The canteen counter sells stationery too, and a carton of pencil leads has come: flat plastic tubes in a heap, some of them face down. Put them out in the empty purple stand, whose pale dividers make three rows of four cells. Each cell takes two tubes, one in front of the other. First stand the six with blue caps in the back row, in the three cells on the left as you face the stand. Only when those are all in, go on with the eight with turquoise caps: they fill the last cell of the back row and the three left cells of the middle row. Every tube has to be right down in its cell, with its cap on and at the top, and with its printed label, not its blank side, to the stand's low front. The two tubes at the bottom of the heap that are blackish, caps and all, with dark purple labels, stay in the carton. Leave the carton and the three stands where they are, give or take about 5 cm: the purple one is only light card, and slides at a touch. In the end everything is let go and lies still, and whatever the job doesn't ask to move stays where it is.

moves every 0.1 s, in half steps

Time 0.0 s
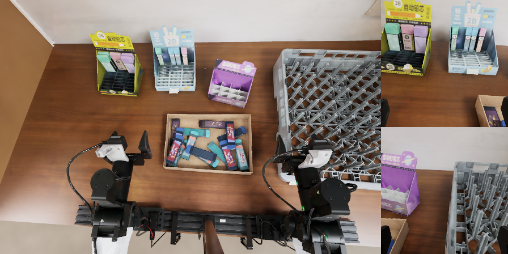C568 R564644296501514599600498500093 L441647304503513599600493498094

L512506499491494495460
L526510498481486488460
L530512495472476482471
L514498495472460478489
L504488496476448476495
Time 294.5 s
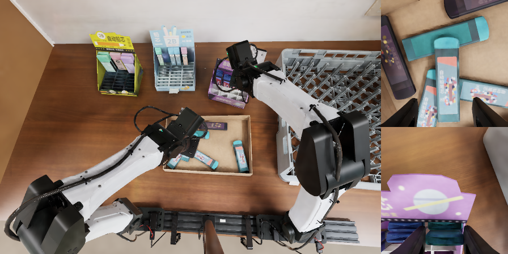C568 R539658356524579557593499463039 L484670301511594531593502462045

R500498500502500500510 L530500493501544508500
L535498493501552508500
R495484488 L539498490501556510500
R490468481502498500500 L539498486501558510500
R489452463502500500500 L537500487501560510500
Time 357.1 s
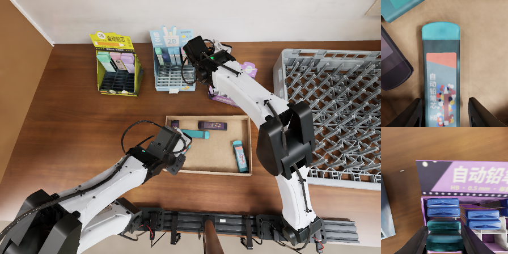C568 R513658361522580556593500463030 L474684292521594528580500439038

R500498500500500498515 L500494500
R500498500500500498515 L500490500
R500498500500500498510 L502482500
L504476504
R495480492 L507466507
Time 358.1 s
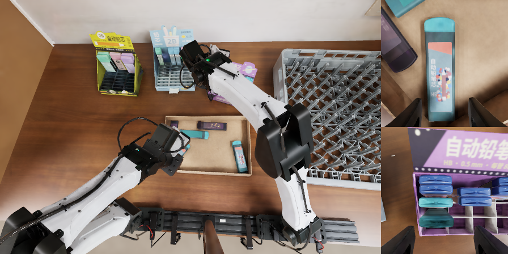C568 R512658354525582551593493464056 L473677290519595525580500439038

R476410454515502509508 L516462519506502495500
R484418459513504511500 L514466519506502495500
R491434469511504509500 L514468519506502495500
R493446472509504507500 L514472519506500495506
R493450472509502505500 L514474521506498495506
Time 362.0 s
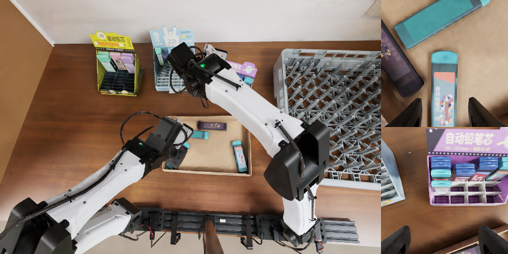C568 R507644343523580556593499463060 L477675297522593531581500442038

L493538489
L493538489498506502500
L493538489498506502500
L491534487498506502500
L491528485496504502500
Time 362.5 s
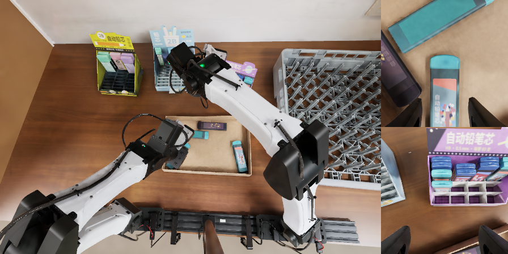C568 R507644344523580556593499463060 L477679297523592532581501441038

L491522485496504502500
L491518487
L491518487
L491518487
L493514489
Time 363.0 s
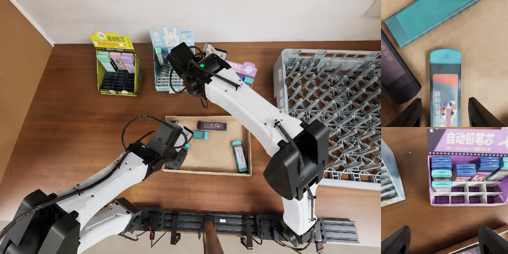C568 R507644344523580556593499463060 L476681296522593531581501441038

L497508492
L500504496
hold
hold
hold
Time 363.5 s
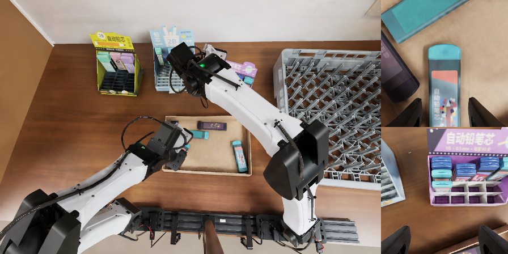C568 R507644344523580556593499463060 L476682296522593530580501440038

hold
L504506500498500502500
L506510497
L506510497
L504510500498500502500
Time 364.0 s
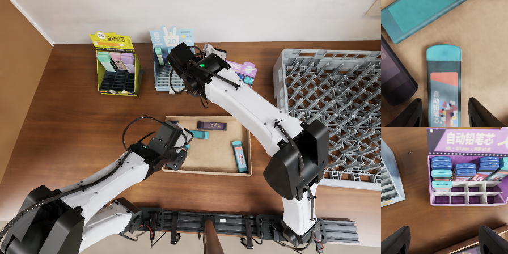C568 R507644344523580556593499463060 L476683296522593529580500440038

L502516498496500504500
L502512498
L502510500
L502512502498498502500
L500510498
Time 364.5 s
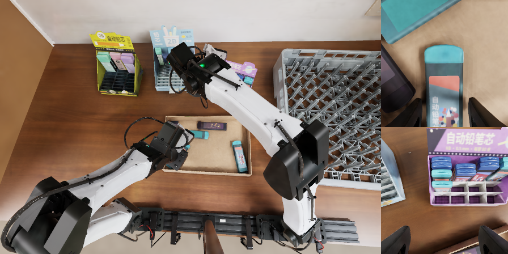C568 R507644344523580556593499463060 L476686296520594527580500440038

L500506496
hold
hold
hold
hold
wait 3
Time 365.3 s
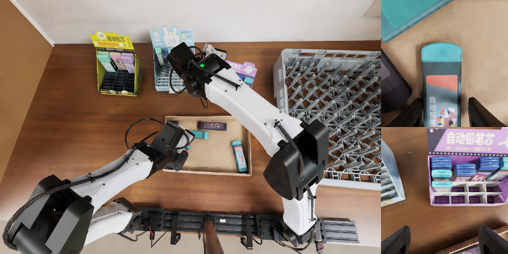C568 R507644344523580556593499463060 L476686295520594527580500440038

hold
hold
hold
R513500489491502509500 L498500502500500502485
R524498476484504518500 L498500502500500502485
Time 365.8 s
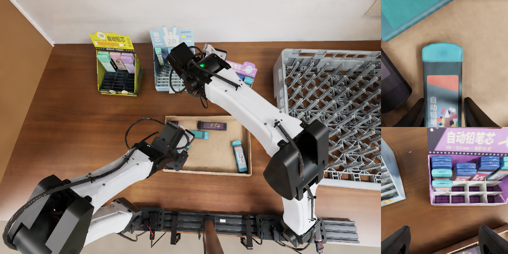C568 R507644343522581555593499464060 L476686295520594527580500440030

R535496463474504528500 L500498502500500500493
R544486454471506535500 L500498502500500500493
R551474443470506541500 L505480508502500500493
R547468440470506543500 L507462513504500498490
R542472434468504545500 L518440516506500495490
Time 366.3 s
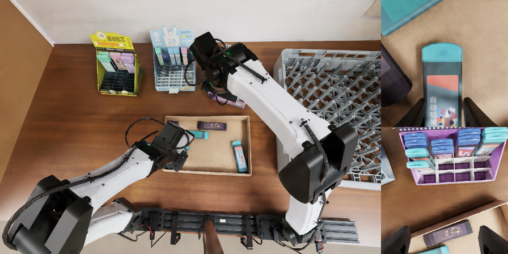C568 R515643337509592538591508459060 L475685294518595524580500440030

R538478434466504545500 L526422520509500493490
R538482430466502545500 L539410527521502490490
R536482430466502545500 L547410530529502487490
R534480429466500545500 L551426526537502487490
R532476431468500547500 L550440524539500488490
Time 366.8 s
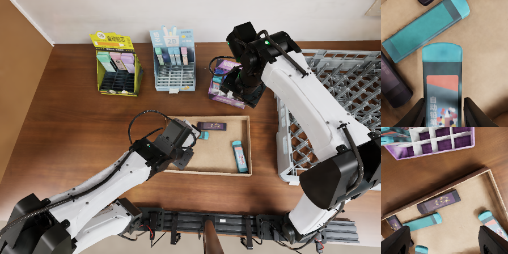C568 R525642327489598517584518449060 L483672297523591535578504437030

R524478432468498547500 L559448527543500488490
R518480432468498547500 L559456527543498488490
R496492436479496538500 L559456527543498490490
R481502442490496527500 L555456527543496490490
R480496454498496518500 L555460527543496492490
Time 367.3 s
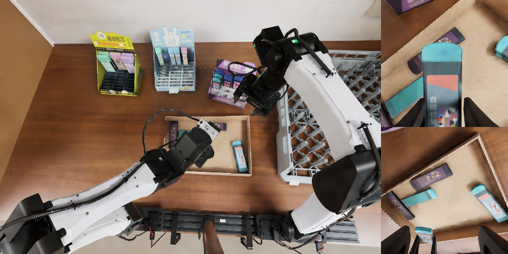C568 R529644319472596503579525443060 L500661302535572560576515437030

R485488465499496514500 L551468526542496494490
R489484473499498512500 L526484518528494499490
R492486477499498510500 L520486516526496502504
R494486476499498510500 L522482518526498500500
R494486476499498510500 L528480516526500500490
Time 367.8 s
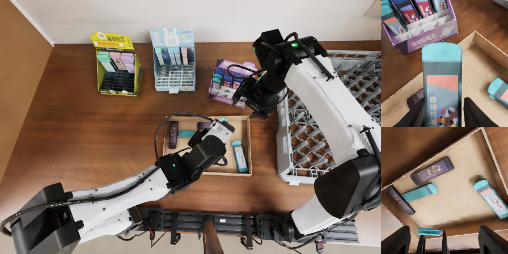C568 R528643317469595502578527444060 L510656306539556573578523441030

R494486482501498508500 L515490511520500502490
R497490490 L513490509518500502490
R499498494 L511492507516500503490
R502502498 L511494507514500505490
L509494505514500505490
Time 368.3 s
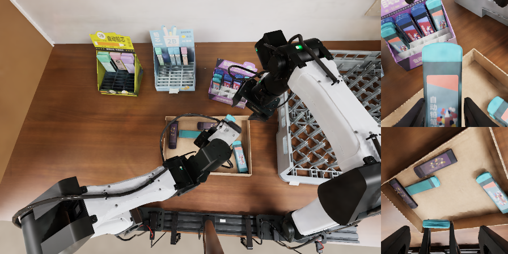C568 R527642316466594502578529445060 L514653307540547579578527444030

L509492507514502503490
L511490505512502501490
L509494505510502503490
L508496503510502503490
L504496504508500503490
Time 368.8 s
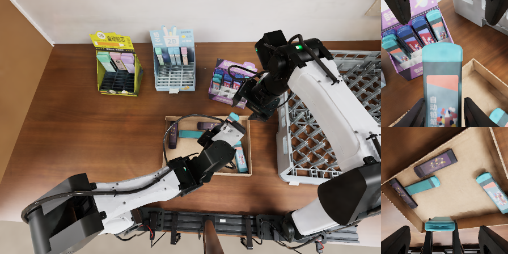C568 R527642316466594502578529445060 L517652308541542581578530445030

L500498500504500504490
hold
L498496502
L498496502
hold
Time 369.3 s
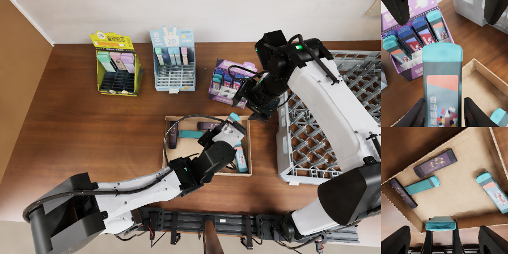C568 R527642315466594502578529445060 L517652308540542581578531445030

R494508499
R490514497500498502500
R484520495
R479518492500498504500
R475514492501498506500
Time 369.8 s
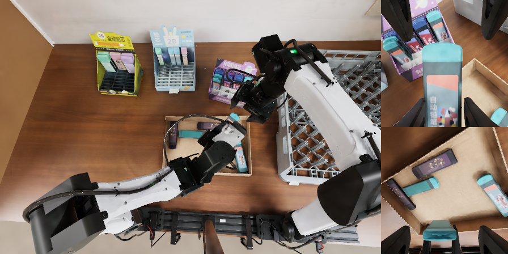C568 R526645315466594501579530446060 L517652308540541582577532445030

R479510490
R481508490
R483508488502502502500
R485506489
R489502493
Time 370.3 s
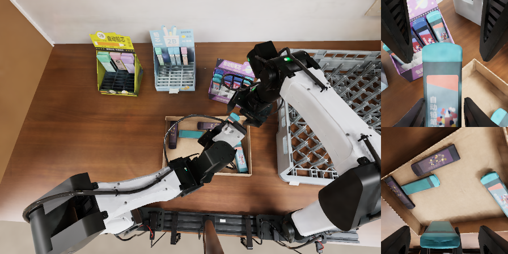C568 R524647314465594502579531447060 L517652308540541582577532445030

R494498501
R494498503
R494498503
R494498503
R494498503
R494498503
R496498500
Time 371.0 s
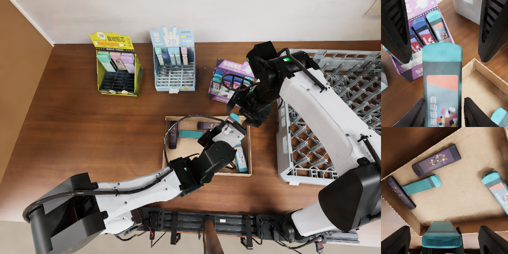C568 R523647314465593502578531446060 L517652308540541582577532445030

hold
hold
hold
hold
hold
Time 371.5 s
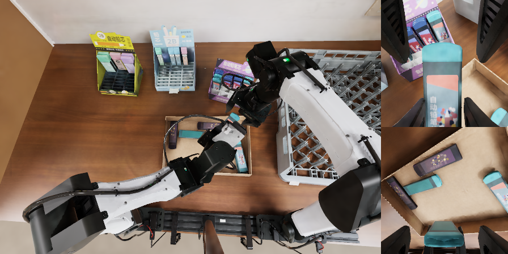C568 R523647314464593503578531446060 L517652308540541582577532445030

hold
hold
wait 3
R500500500500500500462
R500500500500500500462
R500500500500500500482
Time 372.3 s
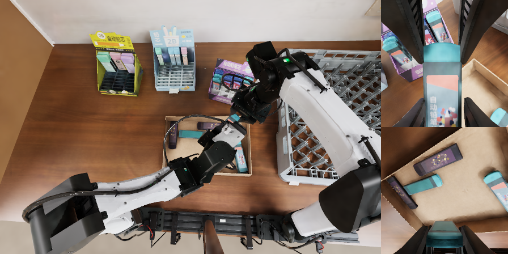C568 R523647314464593503578532446030 L517652308541541581577532445030

R500502500500500498492
R500502500500500498492
R500502500500500500492
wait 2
L500500500500500500525
L500500500500500500524
L500500500500500500515
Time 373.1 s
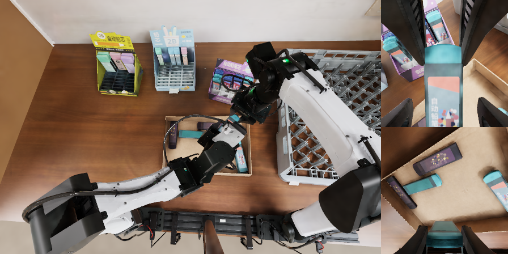C568 R523647314464593502578531446030 L517652308541541581577532445053

hold
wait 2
R509496511 L489500487
R516492523 L478500476498498500500
R519484536502498496490 L469498473496492498490
R521478552505498493490 L467498473493488495490
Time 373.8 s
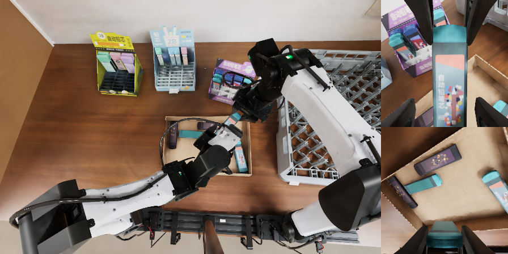C568 R524645315465593503578531446030 L513650305540541582578532446047

R509478557519498484490 L472494482487478487495
R503480550526500476490 L477488492482468480500
R498482548531500469490 L478492502480460476500
R492480547535500465490 L483486510481454470500
R494478547535502463490 L479490512481452468500
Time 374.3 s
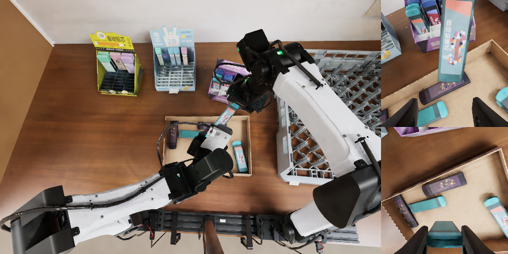C568 R523642322479596518585527454030 L506652303525550583589522460045

R496476549537502461490 L477496512481452468500
R497472551539504460490 L477500512481452470500
R497472551539504460490 L477502514481452470500
R499472550539504460490 L475502514481452470500
R497472553539504460490 L473502516479450470500
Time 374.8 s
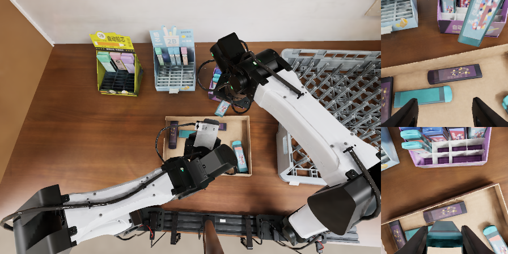C568 R519637328499591541591518462030 L499654304509560580599506484045

R497474555538506458490 L473504516479450470500
R497478555538506458490 L478506518479450470500
R501488556533506461490 L477510514479452470500
R507494556529506463490 L479512512479452470500
R513506559517504470490 L479512510477454470500
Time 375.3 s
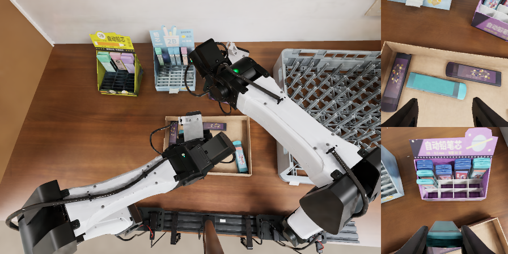C568 R517633336515579560593509464030 L490655305494570572599493515045

R517516559510502479490 L479512512477454470500
R514516545503502486490 L479514512475454472500
R511512531501500488490 L481516510475454472500
R510506525501502490490 L483518510476454474500
R510504521501502492490 L483518508476454474500
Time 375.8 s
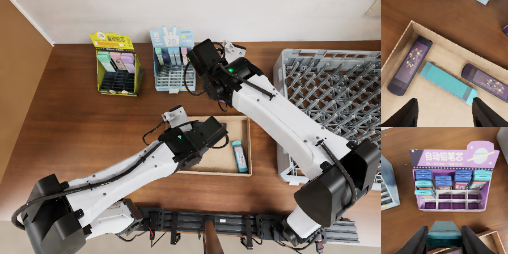C568 R517635340519576562594505466030 L483658307485580558588484544045

R508504521501502494490 L485520509476454474500
R508504521501502494490 L483520510476454474500
R506504518 L485520509474454474500
R503502512 L485522507474454474500
R503500506 L487524509474454474500
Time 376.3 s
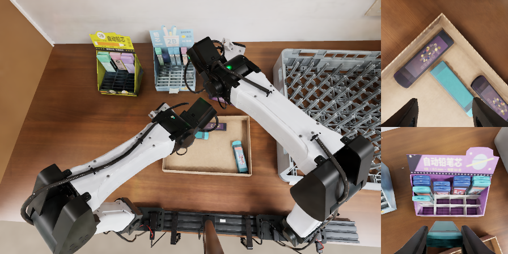C568 R518636343521575562594502465030 L477661309483590541569481570045

L487524507474456476500
L487524509472456476500
L489526509472456476500
L489526511474456476500
L491528509472456476500
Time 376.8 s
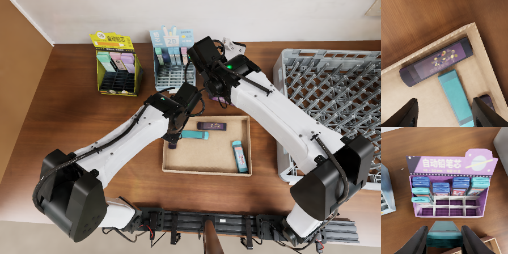C568 R518636343522575562594502465030 L472665311486597522543486589045

L493526509474458476500
L497524508476462478500
L498520504478468482500
L504512502485478487500
L504512504485480487500
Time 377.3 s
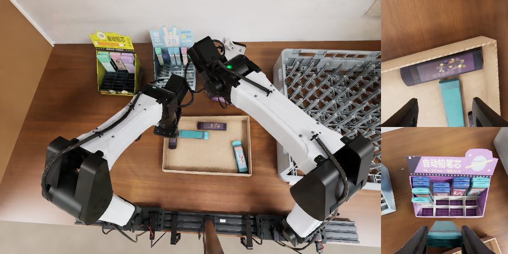C568 R518636343522575562594502465030 L469669312493599510524492597045

L503514506485480487500
L497518506483476488500
L496518504481476488500
L502512504485482491500
L506508503489488493500
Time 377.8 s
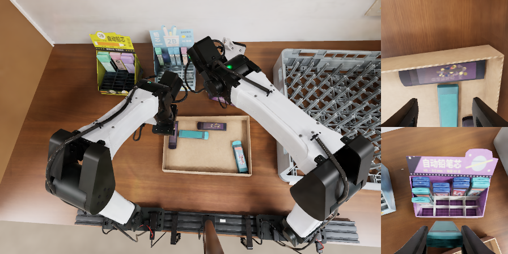C568 R518636343522575562594502465030 L468671314498600503513497599045

L508506501491492495500
L506506501492494497500
L504504502492494497500
L504506502494496499500
L502504500496496498500
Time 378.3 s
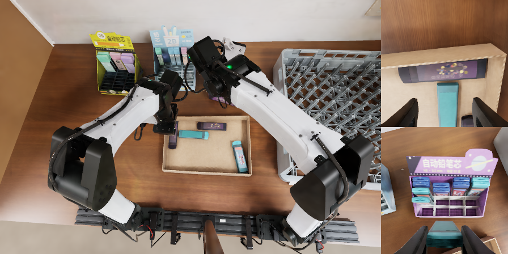C568 R518636343522575562594502465030 L468671314499600501510499599045

L502502500
hold
hold
hold
hold
R501506508
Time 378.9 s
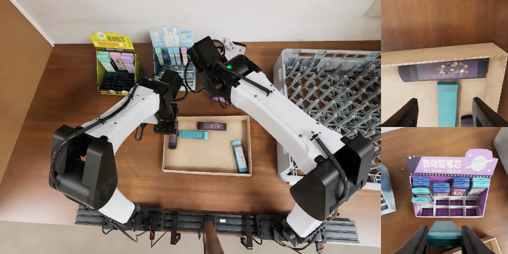C568 R518636343522575562594502465030 L468671314500600500509500600045

R501512516
R505526528
R505540534
R505548536494498499490
R505546532494496499490
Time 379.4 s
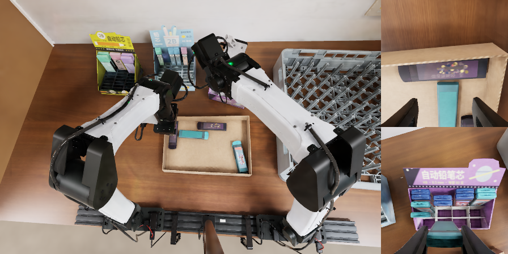C568 R520640350522574563593504463030 L468671314500600500509500600045

R502538526494496499490
R502530520494496499490
R499528516496496498490
R497522516
R497520514
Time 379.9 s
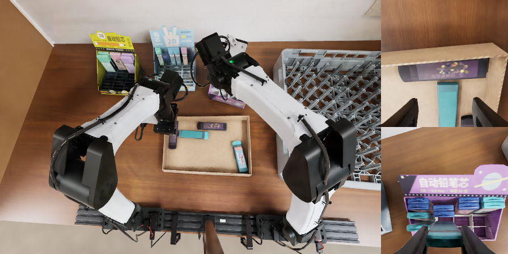C568 R521644354522574563593505463030 L468671314500600500509500600045

R499522510
R499526512
R499524512
R497518508
R496514504
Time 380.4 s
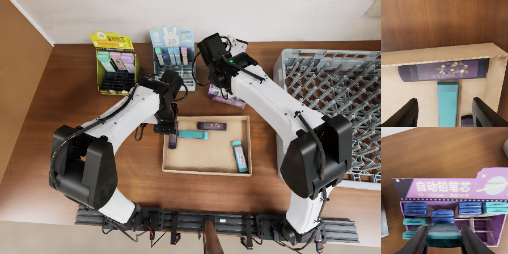C568 R522646356522575563593504463030 L468671314500600500509500600045

R494510503
R494510503
R494508503
R494508503
R496508502
R498504500
hold
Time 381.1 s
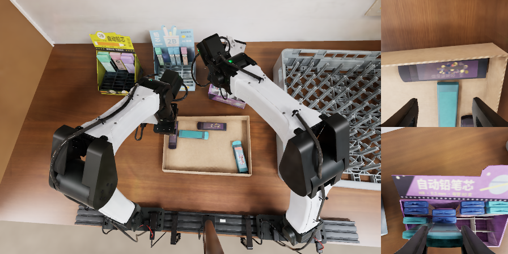C568 R521648356521576562593503464030 L468671314500600500509500600045

hold
hold
R500504500
R500512500498500500490
R500514500
R502514498
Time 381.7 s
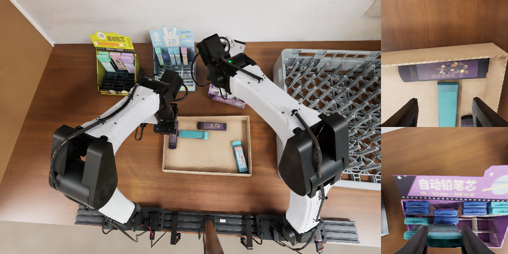C568 R521648356521576562593504464030 L468671314500600500509500600045

R502510498
R502506498
R502506498
R502506498
R502506498
R502506498
R502506498
R502506498
R502506498
R502506498
R502506498
R502504498
R502504498
R502504498
R502504498
R502504498
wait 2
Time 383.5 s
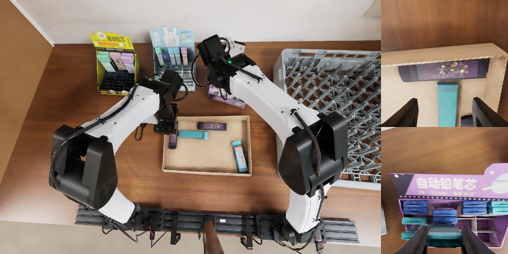C568 R521649356521576561593503464030 L468671314500600500509500600044

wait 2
R500500498500498498490
R500500500500498496490
R500504500498498496490
R498510502
R498510502498498496490
R498510502
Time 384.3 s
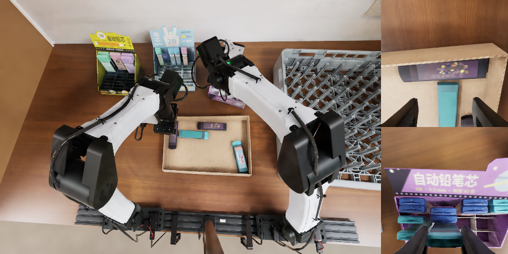C568 R521651356522577560594501465030 L468671314500600500509500600044

R498510502498500498490
R498510500
R500506502
hold
hold
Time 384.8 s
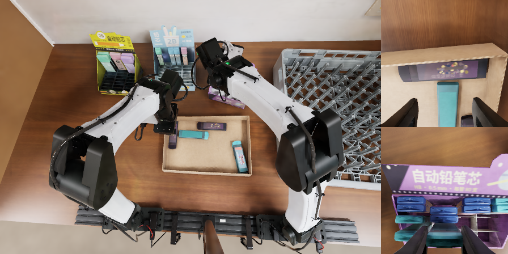C568 R521653356522578559594500465030 L468671314500600500509500600044

hold
R500504500498500498490
R500508500
R500510502
R500510500498500496490
R500510504
R501512506
